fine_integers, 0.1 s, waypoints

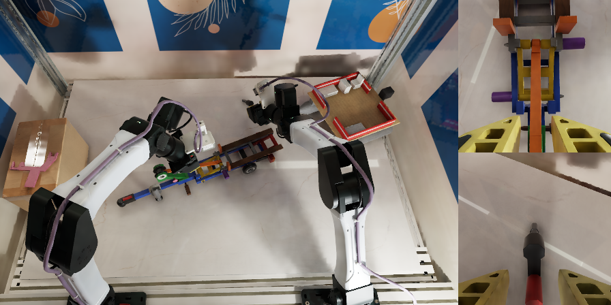R 597 -117 58, 70 42 -57, 51 -86 -1, 36. L 362 79 130, 16 -41 -90, -93 -37 0, 22. Camera -37 -10 905, 48 -1 -88, -2 -100 0
59747,-11733,5794,-24903,-6803,-12956,3610,36188,7885,12993,23485,-15842,5467,2163

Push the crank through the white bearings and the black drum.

60211,-11276,5607,-24866,-6808,-13020,3676,36146,7895,12972,23476,-15731,5388,2188
